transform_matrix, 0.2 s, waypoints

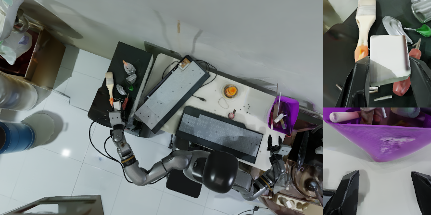R 261 -328 61, 89 16 -42, 16 -99 -4, 48. L 107 498 201, 77 46 -44, 49 -87 -6, 33. Camera 75 248 1243, 10 5 -99, 35 -94 -1
right matrix: 0.422 0.162 0.892 0.261 0.031 -0.986 0.164 -0.328 0.906 -0.042 -0.421 0.061; gripper: 0.048
left matrix: 0.409 0.485 0.773 0.107 0.171 -0.873 0.458 0.498 0.896 -0.055 -0.440 0.201; gripper: 0.033

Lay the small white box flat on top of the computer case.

right matrix: 0.448 0.026 0.894 0.261 -0.004 -1.000 0.031 -0.366 0.894 -0.017 -0.447 0.052; gripper: 0.049
left matrix: 0.370 0.630 0.683 0.096 0.262 -0.776 0.574 0.531 0.891 -0.033 -0.452 0.198; gripper: 0.000
